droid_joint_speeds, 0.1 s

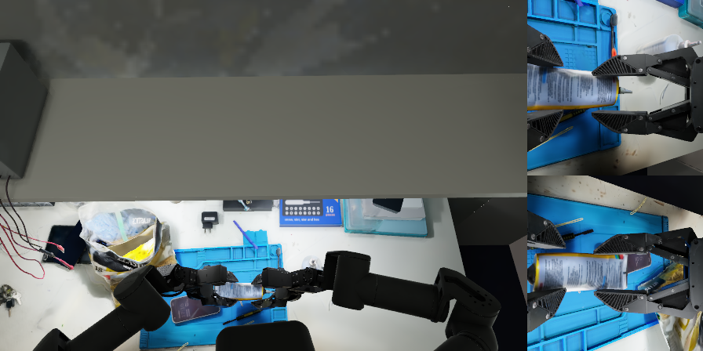R joints -52 -54 80 -131 -41 42 20, 289 20 102, -1 67 -75, 100 2 0, 48. L joints -9 56 -34 -137 5 47 -56, 291 85 104, 0 -61 -79, -100 -1 0, 52. Camera 60 -8 1296, 45 0 -89, -1 -100 -1

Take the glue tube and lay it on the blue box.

[-0.01, -0.01, -0.01, 0.00, 0.04, -0.01, -0.03, 0.68, 0.00, 0.00, -0.03, -0.05, -0.02, 0.03, 0.01, 0.31]
